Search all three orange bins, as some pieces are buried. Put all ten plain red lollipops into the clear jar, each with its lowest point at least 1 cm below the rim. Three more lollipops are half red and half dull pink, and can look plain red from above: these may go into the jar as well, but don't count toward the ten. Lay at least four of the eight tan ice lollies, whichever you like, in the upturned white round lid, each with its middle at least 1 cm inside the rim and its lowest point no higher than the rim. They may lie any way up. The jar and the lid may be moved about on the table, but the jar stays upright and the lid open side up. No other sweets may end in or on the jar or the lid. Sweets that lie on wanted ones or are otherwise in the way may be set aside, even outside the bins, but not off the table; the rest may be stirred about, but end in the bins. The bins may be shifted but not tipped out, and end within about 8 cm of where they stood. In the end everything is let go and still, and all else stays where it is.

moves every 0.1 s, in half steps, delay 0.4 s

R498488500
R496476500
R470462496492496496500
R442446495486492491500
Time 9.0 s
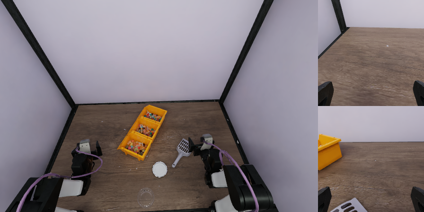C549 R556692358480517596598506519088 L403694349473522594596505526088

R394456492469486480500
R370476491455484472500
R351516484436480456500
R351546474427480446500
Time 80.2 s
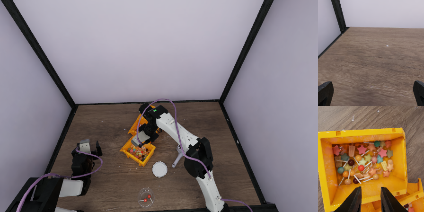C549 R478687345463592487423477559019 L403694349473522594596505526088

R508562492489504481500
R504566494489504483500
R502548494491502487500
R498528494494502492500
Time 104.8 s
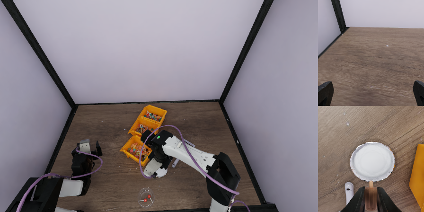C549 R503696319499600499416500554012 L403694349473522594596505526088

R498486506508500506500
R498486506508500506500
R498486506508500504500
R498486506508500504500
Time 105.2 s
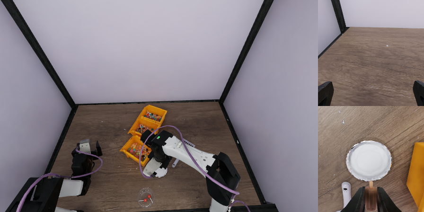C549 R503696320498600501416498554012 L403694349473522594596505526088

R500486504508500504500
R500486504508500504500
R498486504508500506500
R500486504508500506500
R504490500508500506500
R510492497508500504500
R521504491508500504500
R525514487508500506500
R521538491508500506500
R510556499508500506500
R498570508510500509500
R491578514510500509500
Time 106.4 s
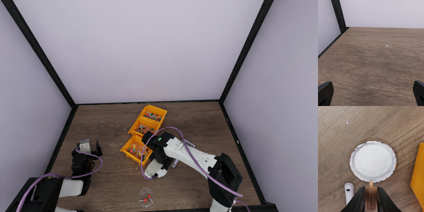C549 R506698318499600500416499554012 L403694349473522594596505526088

R487568517510500509500
R485556519510500509500
R485534519508500506500
R487516515508500506500
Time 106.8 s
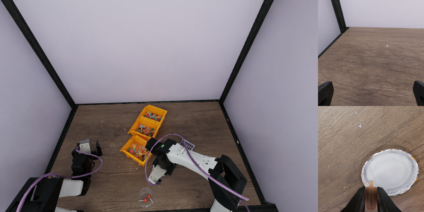C549 R509708315499600500416499554012 L403694349473522594596505526088

R491506514506500504514
R495504510506500504509
R498504508504500502506
R498504506
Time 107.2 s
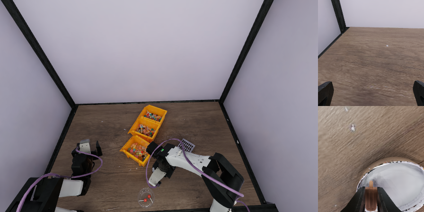C549 R508715316497600502416497554012 L403694349473522594596505526088

R500504506
R500504506
R500504506
R500504506
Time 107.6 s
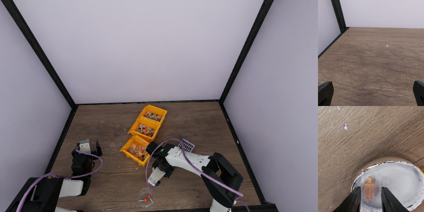C549 R507715316496600503416495554022 L403694349473522594596505526088

R500504506
R500504504
R502504502
R504504502
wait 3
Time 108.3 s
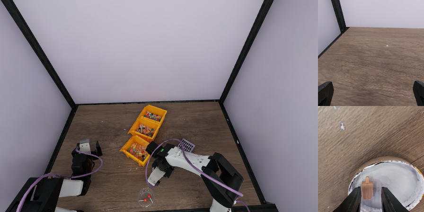C549 R507715317496600504416494554022 L403694349473522594596505526088

R504502500
hold
R502486500
R502470500
R502432500
R498396504
R494360508
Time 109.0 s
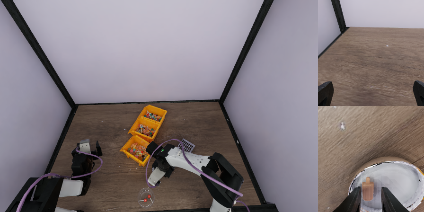C549 R507715317496600504416494554022 L403694349473522594596505526088

R498344506504498504500
R504368498502508502500
R508400494498516498500
R500440500498540498495
R487462511498560500495
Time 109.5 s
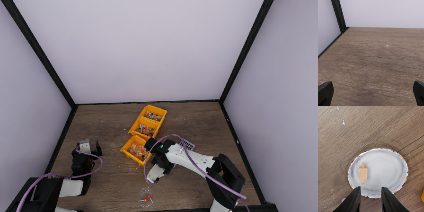C549 R505704318495600505416493554022 L403694349473522594596505526088

R469478524500582502495
R458488532500596504500
R452490535502606508500
R448486535505610510500
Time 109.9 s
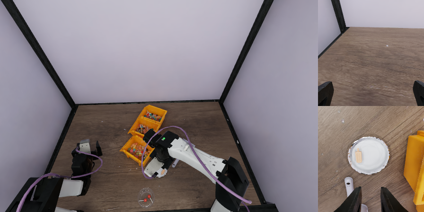C549 R504690320494600507424491564017 L403694349473522594596505526088

R446482537505612512500
R446482539507612514500
R446484539505614514500
R448484537505614514500
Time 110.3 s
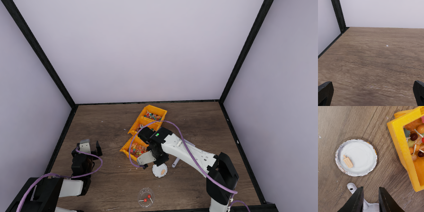C549 R498691325497600508459491591016 L403694349473522594596505526088

R446484537507614516500
R448484537507614518500
R450484535507614518500
R450482537507612520500
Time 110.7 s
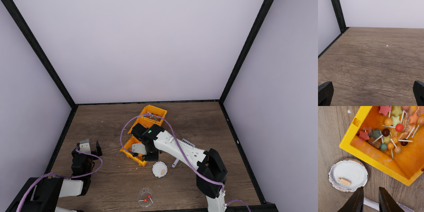C549 R490691331497599512509488599016 L403694349473522594596505526088

R456482534507602518500
R463484526507590516500
R477494519505568512500
R483502515506548508500
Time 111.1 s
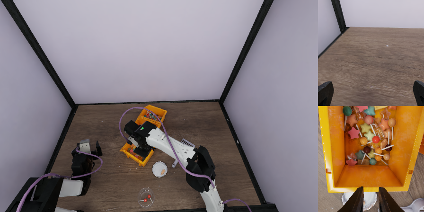C549 R482692337497599516558488581016 L403694349473522594596505526088

R491524514504528504500
R491542520506516502500
R489558523506508502500
R489570523506506502500
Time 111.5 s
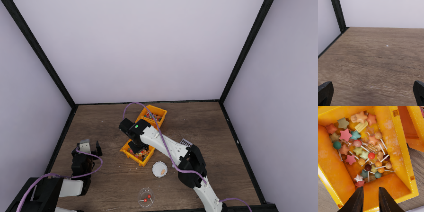C549 R478693340498598518583492555016 L403694349473522594596505526088

R487556525508504502500
R487540525508504504500
R489516525510502507500
R491502522508502506500
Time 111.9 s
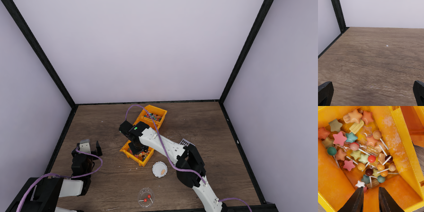C549 R477701341500599517586491551016 L403694349473522594596505526088

R495498518508502504500
R497492516506502502500
R497492514506502502500
R499492512506502502500
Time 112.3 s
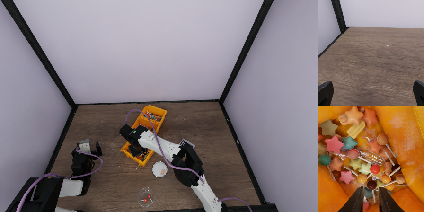C549 R476707342499598517586492550016 L403694349473522594596505526088

R497492512506502502500
R499492512
R499492510
R499492510
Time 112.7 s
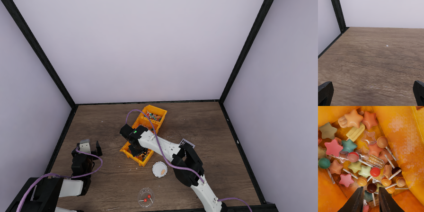C549 R476707342499598518586492550016 L403694349473522594596505526088

R499492510
R499490512
R499490512
R499490512
R499490510
R499490512
R499492510
R499490510
R499492510
R499492510
R501492510
R499492510
R499492510
R501492510
R501492510
R501500512504502500500
R503508516502504500500
R503514518
R503520518
R501522518500504500500
R499516512
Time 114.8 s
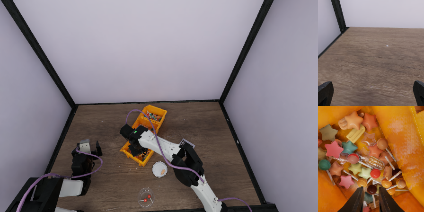C549 R476707343498598519586492550016 L403694349473522594596505526088

R499516510
R498514508
R496512506
R498512506
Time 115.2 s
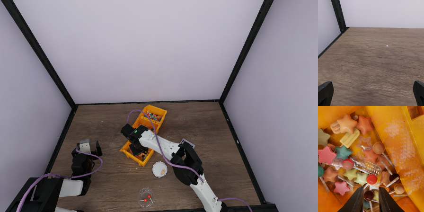C549 R477710345499598518587492549016 L403694349473522594596505526088

R500508504
R500506504
R500506504
R500504504
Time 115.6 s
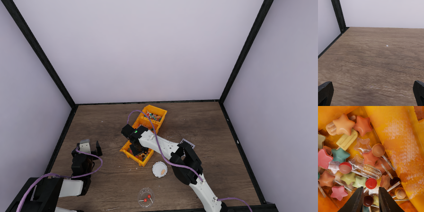C549 R477711345499598518587492549016 L403694349473522594596505526088

R498502506
R498502504
R500502504
R500502504
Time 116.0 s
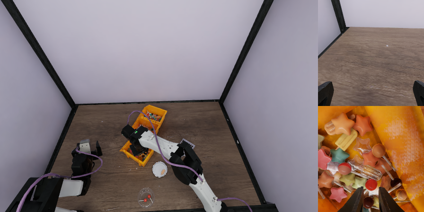C549 R477712345499598518587492548016 L403694349473522594596505526088

R498502504
R500502504
R500502504
R500502504
R500502504
R500502504
R500502504
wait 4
R500510500
R500518500
R500526500
R500528500
R500524498498500498500
R500522498
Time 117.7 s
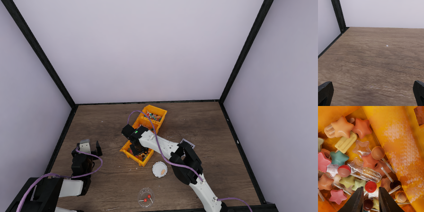C549 R477713345499598519587492548016 L403694349473522594596505526088

R502526496496500496505
R504530494494500496505
R504530494494500496500
R500530492494500496500
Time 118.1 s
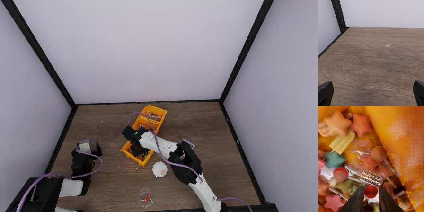C549 R477715345499598518587492548016 L403694349473522594596505526088

R500530492494498496500
R500530492494498496500
R500528492494500496500
R500530492494500496500
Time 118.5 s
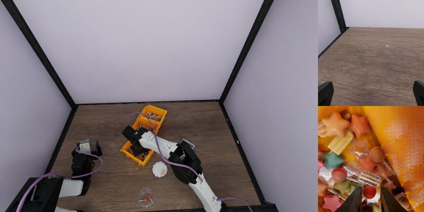C549 R477715346499598518587492548020 L403694349473522594596505526088

R500530492494500496500
R500528492494498496500
R500528492494498496495
R500530492494498496495
R502528492494500496494
R504528492494500496494
R504530492494500494494
R504530492494500494495
R504528492494500494495
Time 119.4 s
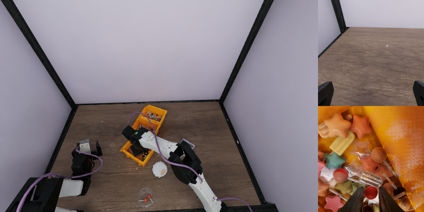C549 R477715346499598518587492548015 L403694349473522594596505526088

R504528492494500494495
R504528492494500494507
R504528492494498494500
R504528492494498494500
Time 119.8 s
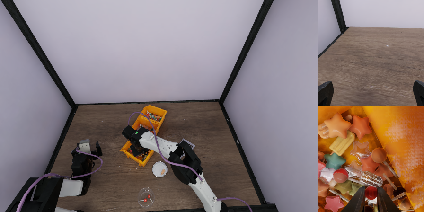C549 R477715346499598518587492548012 L403694349473522594596505526088

R504528492494498494500
R504528492494498494500
R504528492494498494500
R504528492494498494500
